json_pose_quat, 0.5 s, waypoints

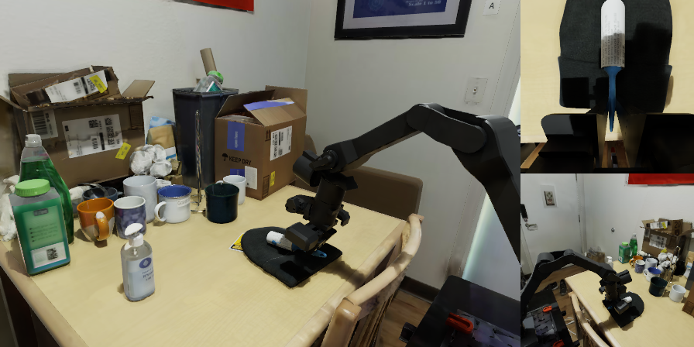R 448 -99 48, 21 1 -98, 1 -100 -1, 7. Camera 113 486 454, 62 -72 -32, -75 -66 4
{"arm": {"position": [0.448, -0.099, 0.048], "rotation": [0.004, -0.995, -0.003, -0.105], "gripper": 0.007}}

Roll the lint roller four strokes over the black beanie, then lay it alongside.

{"arm": {"position": [0.447, -0.038, 0.047], "rotation": [0.002, -0.997, -0.003, -0.079], "gripper": 0.001}}
